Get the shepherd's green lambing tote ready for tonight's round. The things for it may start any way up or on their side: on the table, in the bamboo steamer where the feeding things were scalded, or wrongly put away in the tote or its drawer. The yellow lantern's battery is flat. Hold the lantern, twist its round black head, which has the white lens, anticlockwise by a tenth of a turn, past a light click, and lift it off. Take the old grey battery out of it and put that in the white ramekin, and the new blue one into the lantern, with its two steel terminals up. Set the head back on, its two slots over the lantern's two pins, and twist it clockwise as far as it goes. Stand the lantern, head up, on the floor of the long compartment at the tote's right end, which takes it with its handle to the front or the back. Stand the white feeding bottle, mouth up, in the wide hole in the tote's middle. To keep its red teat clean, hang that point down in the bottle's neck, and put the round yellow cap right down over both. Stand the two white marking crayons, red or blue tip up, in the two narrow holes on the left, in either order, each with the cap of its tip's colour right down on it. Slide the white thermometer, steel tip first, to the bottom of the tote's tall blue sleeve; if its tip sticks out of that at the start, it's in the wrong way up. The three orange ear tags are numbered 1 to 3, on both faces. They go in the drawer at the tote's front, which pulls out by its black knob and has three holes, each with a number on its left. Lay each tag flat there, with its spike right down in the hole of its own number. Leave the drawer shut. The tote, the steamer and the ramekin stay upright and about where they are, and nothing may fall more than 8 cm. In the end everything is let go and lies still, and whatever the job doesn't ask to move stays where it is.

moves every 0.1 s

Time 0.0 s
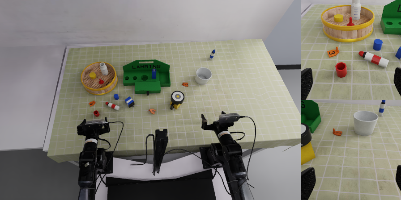C561 R577717348490539592599494513098 L429717343492538592600501508098

L500495501499500500471
L500490503498500500471
L501477509496500500482
L502466514494501500500
L502457525493501500500
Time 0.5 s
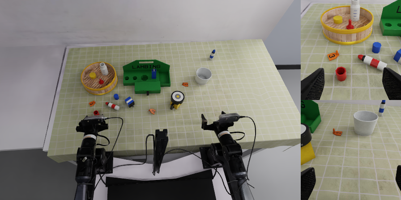C561 R577717348490539592599494513098 L429711345492542590600502507070

L503454534492501500500
L502458544491501499500
L502461551491501499500
L502470558491501499500
L501477563491501499500
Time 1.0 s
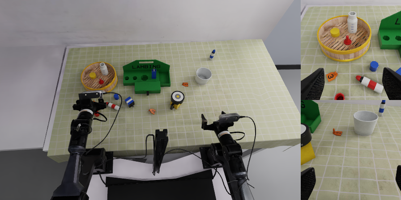C561 R577717348490539592599494513098 L429693364494555584600503505070

L500488569491500499500
L499496573491500499500
L498507577491500499500
L498514579492501499500
L497525579492501499500
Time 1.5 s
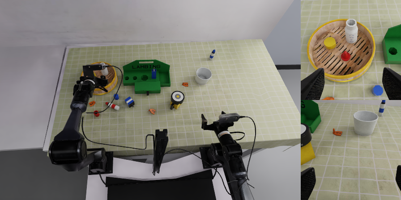C561 R577717348490539592599494513098 L428696394496568573600503504070

L497531579493500498500
L496540574493500498500
L495546569493500498500
L495544557495500499500
L496541547496500499500
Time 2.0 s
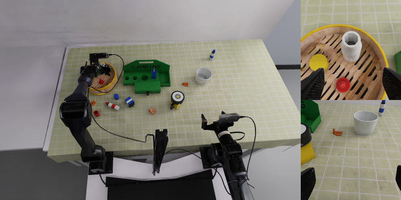C561 R577717348490539592599494513098 L426714421497576564600502502070

L497529532
L498519523
L498508513
L498502508
L498498505
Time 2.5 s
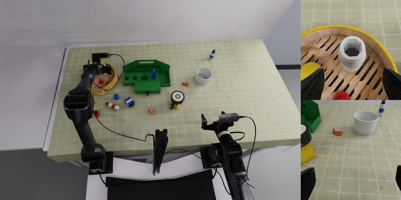C561 R577717348490539592599494513098 L426722427498578563600501502070

L499498505
L499498505
L499498504
L499499503
L499500502
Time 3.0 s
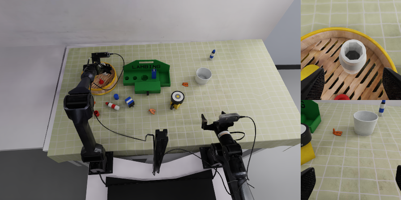C561 R577717348490539592599494513098 L425721428498577564600501502070

hold
hold
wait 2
L500505507
L501510513
L501517519
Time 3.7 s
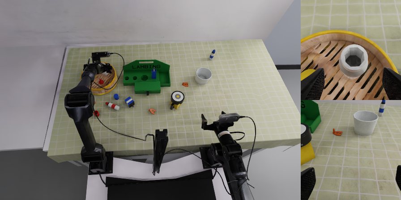C561 R577717348490539592599494513098 L425723431498577564600501503070

L501522521
L501519518
L500515513
L500507507
L501502503
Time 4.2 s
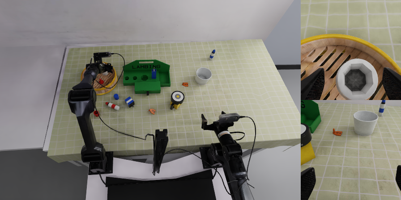C561 R577717348490539592599494513098 L424730437498577564600501503070

hold
hold
hold
R502493503501501500460 L501499500500500500460
R504485507501502499460 L501499500500500500460
R510465519503506498468 L501500500500500500460
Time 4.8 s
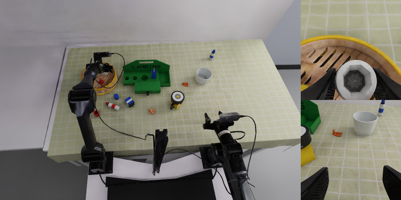C561 R577714349491539591599495512061 L424730437498577564600501503042

R516448530505509495487 L501500500500500500460
R522435545507510494500 L500491499500500500460
R523430554507510493500 L501482499500500500460
R524436563507508492500 L509462500500502500490
R525442569506507493500 L516443501501504500490
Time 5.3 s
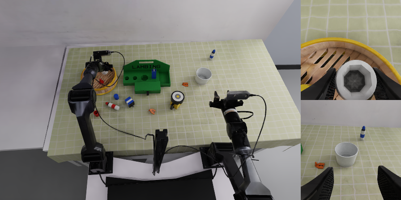C561 R585690369504533594599489500053 L425726438498578563600500503042

R526456576506505494500 L539433502502509500490
R526465580505504495500 L559433501503513500490
R528480583504502496500 L573440496503516500490
R529489585503500496500 L577445491502517500490
R531504584502498498500 L576446485502517500490
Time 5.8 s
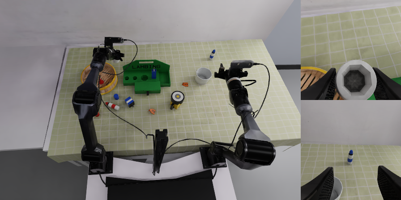C561 R595681404510529595599484494053 L450702440511575566599499485042

R531513582502496499500 L573446480503517500490
R532527577501495500500 L556451473501514501490
R532536572500494501500 L538456468499512502490
R533547565500494503500 L489482472495502503490
R533554559499493504500 L448505478492493504490
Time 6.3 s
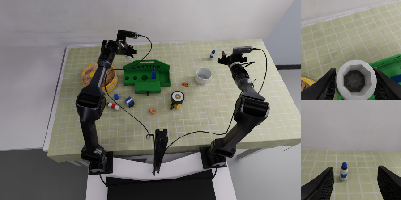C561 R608695435504530595599487500053 L466687431519575563596500471042

R530563551498492505500 L461532487489495505490
R527568545498491505500 L490551493487501505490
R509571542498489505500 L535554495489510504490
R494572541498487505500 L563555496491515503490
R482564535499487504500 L576553493493517502490
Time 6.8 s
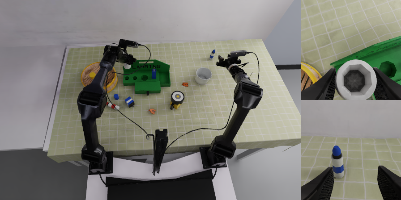C561 R614726454489534593599496513053 L469706429518585550594500467042

R476555529499487504500 L578549492494517502490
R478538519499490503500 L564543492496515501490
R483524512500493502500 L551539493498512501490
R491510506501496501500 L529531496499507500490
R496501503 L514524498500503500490
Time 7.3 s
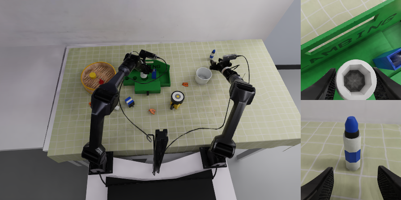C561 R607740459479535591597501523053 L491724426523588542587500451042

R498498502 L504514499
R498497501 L502506499
R498498501 L502502499
R498499501 L501500499
R498499501 L502500498
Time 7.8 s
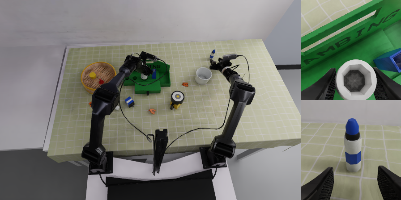C561 R607740460478534591597501523053 L491726426523588542587500451042

L501501498
L501500498
L501499499
L502499499
L502498499
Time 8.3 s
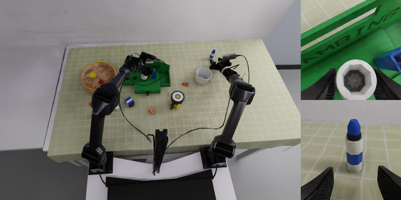C561 R606740460478534591597500524053 L491727426523588542587500451042

L501498500
hold
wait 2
R500501502500499499500 L499501501
R499502505 L499504501
R499503506499498500500 L498505501501500499490
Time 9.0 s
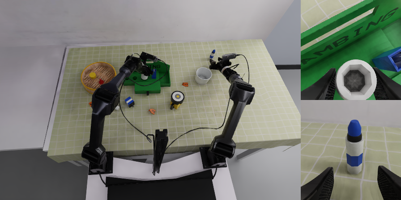C561 R606740461477534591597498525053 L492727426524588542587500451042

R499504507 L498508501
R499505507499499501500 L498509501
R500505507 L497507502
R500505507499499500500 L497507501
R500505507 L496509500
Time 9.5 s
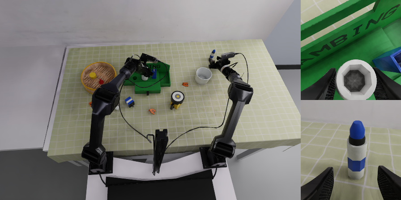C561 R605741464474533591596498528053 L492729426525587543587500450042

R501505507498499501500 L496510499
R500505507 L497510499
R500505507 L498509499
R500505507 L499508500
R501505508 L499508501
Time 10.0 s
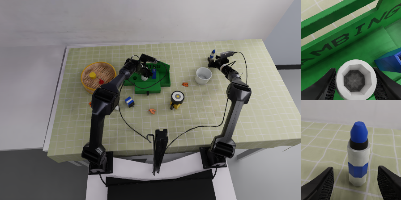C561 R604742467472534590595499530053 L491730426525586544587500451042

R501505508 L500507502
R501505508 L500506503
R501505508 L499505501501500499490
R501505508 L497505499504500498490
R501505507 L496505498506499496490
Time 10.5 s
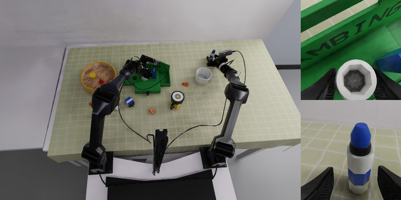C561 R603743470472534590595499530053 L492732426526585545587500450042

R502504505 L496502498509499495490
R503503502 L495501498510499494490
R504502501 L496503499508499495490
R504501500 L497506501505499497490
R504501500 L497504502503499499490
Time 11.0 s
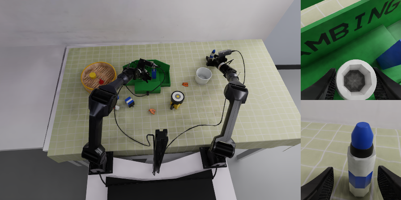C561 R603744471472534590595499530052 L491734425530579554587500450042

R504501500 L497504502
R504501500 L498506502502499499490
R502501500 L498505502
L498503501
L498503501
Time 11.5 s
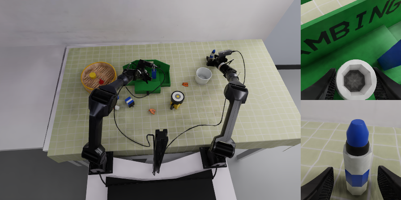C561 R603745471473535590596500529052 L491735426531577555587500451042

L498502501
L498502501
L497502501
L498502501
L498502501
L498502501
L498501501
L499501500
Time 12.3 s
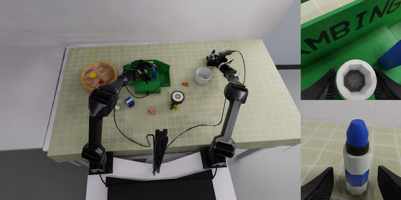C561 R603745471473535590596500529052 L491735426531577556587500451042

R500499500500500500460 L500501500500500500514
R500500500500500500460 L500501500500500500511
R500500500500500500461 L500501500500500500509
R500500500500500500477
R500499500500500500477 L500502499
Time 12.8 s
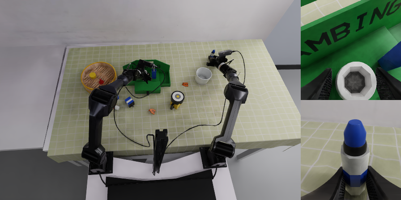C561 R603745471473535590596500529024 L491735426531577556587500451052

R500499500500500500477 L500502499
L497493495
L495485491
R500491500 L489467480500501501500
R500483500 L483451471
R491466498501498499490 L476447451502507506500
R482451497502495498490 L472452435503511511500
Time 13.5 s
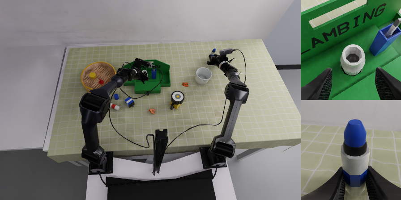C561 R603739471473535590596500529024 L485720415531576556586502449052

R457450491504489495490 L487452428507524518500
R435456486505483493490 L503449429511534523500
R420466479506479491490 L517443432516542526500
R414471474507477491490 L519441434518544527500
R417471469509478492490 L511443435520543528500
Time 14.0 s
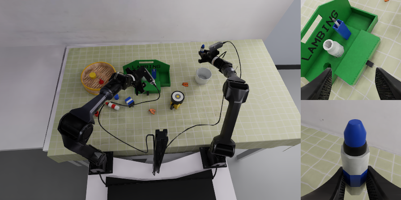C561 R577724463456534583586489550024 L488698388535576554547536419052

R422469466510479493490 L504446434521542529500
R426468461511480494490 L496452441520536526500
R427469457512480494490 L491458448518532524500
R430469452513480494490 L489470463514522518500
R432470449513480494490 L490478474510515513500
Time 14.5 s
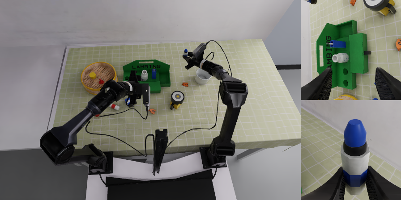C561 R548714445438529572568474569024 L488681367538574555494562422052

R435471445514481495490 L493488486506508507500
R438472442514481496490 L495493493503504504500
R438474441514481497490 L497496497
R438475441514481498490 L498497497
R436477442514480499490 L498497497
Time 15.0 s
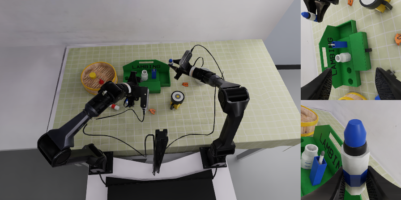C561 R523704421422523558545457578024 L487679365538574556487564424052

R435479442513480500490 L498497497
R436480440513480501490 L498497498
R439481438513480501490 L499497499
R444481435513480502490
R448481433513480502490
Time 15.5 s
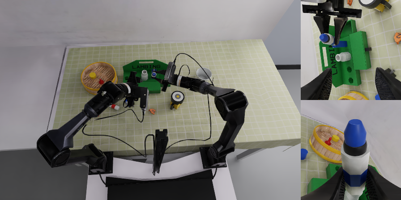C561 R499698396408516537522444580024 L487678364537574556486564425052

R457483439511483503490
R465485446510485503490
R477488462507490503490
R486490474505493503490
R493493486503496503490
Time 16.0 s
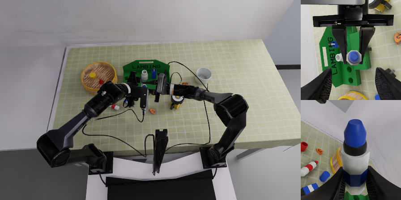C561 R487694378403512522509436576024 L487678364537574556486564425052

R497494493501498503490
R499495497
R499495497
R499495497
R499495498
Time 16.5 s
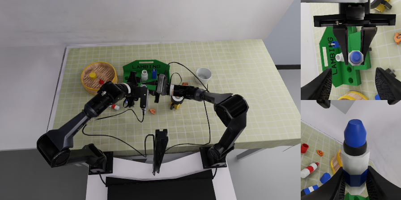C561 R487694377403511521510436576024 L487678364537574556486564425052

R499496498
R499497499
hold
hold
hold
L502505503500499500495
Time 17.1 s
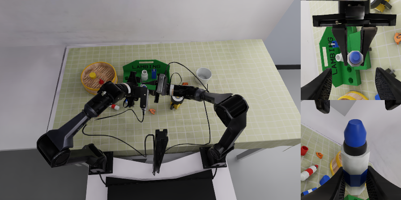C561 R487693377403509521510436576024 L487678364537574556486564424051

L504510506500499500495
L507515509
L509520512
L510523514
L510523516
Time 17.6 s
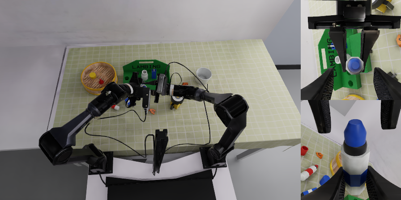C561 R487693377403509521510436576024 L489682367537574556487565425047

L508520515
L507518514
L504513509
L503510506
L501508504
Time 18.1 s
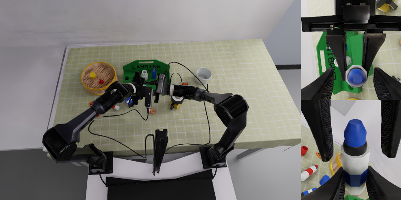C561 R487693377403509521510436576024 L491686370537573557487565425047

L501507504
L500507504
L500507504
L500506503
L500504502
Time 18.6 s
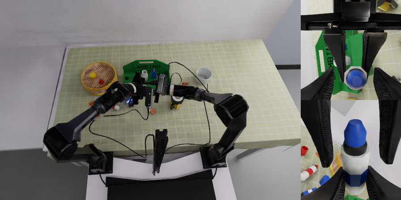C561 R487693377403509521510436576024 L491688371537574557487564425047

hold
hold
hold
L500500499500500500460
L500500499500500500460
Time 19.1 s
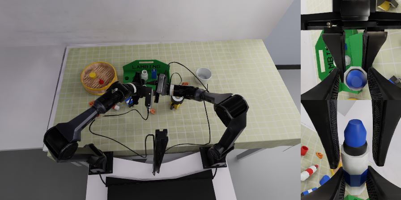C561 R487693377403509521510436576024 L491688371537574557486564425029

L500500499500500500467
L500500500500499500477
L500500500500499500477
L500499500500499500477
hold
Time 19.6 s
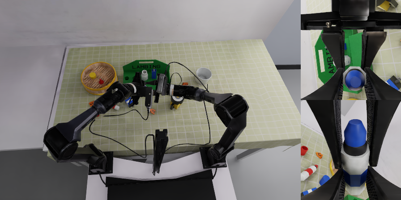C561 R487693377403509521510436576024 L491688371537574557487564425024

hold
hold
hold
R500501500500500500514
R500501500500500500512
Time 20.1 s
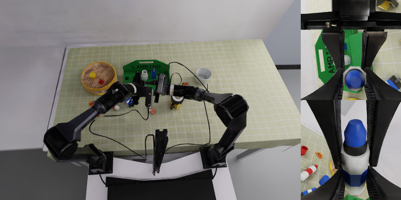C561 R487693377403509521510436576029 L491688371536574557487564424024

R500500500500500500510
hold
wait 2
R509500499
R517500498
R536499494500501499500
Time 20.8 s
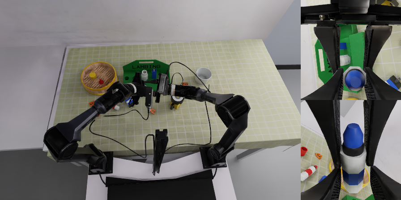C561 R490692376403508521511435575034 L491688371536574557487564424024

R551500491
R560495514501514498500 L499501505498497498490
R562491538502527498500 L499502510496493497490
R566489554502538497500 L497505524490483494490
R571491561500543496500 L495508536485473490490
